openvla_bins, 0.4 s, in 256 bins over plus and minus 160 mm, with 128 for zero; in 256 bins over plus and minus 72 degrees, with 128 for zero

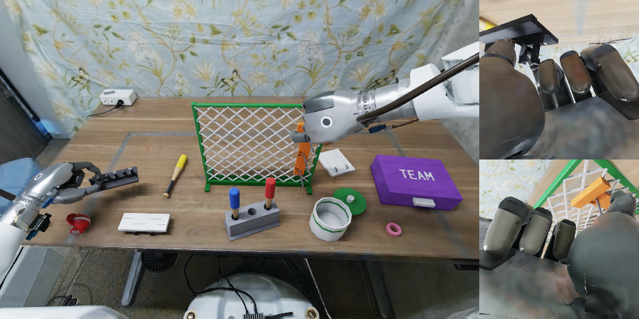R 172 -73 550, 9 -23 97, 100 1 -9, 70, tips -62 -121 237, -63 -207 238, -22 -139 139, -2 -145 134, 13 -153 126. L -390 58 686, 49 17 86, -37 -85 38, 1, tips -45 164 212, -47 176 213, -21 151 135, -3 156 125, 14 163 110. Camera 630, -2 -69 -73

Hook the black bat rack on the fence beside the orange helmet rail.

128 128 128 128 128 128 187 128 128 128 128 128 128 128 128 128 128 128 128 128 128 128 128 128 128 128 128 128 0 128 128 128 128 128 128 128 128 128 128 128 128 128 128 128
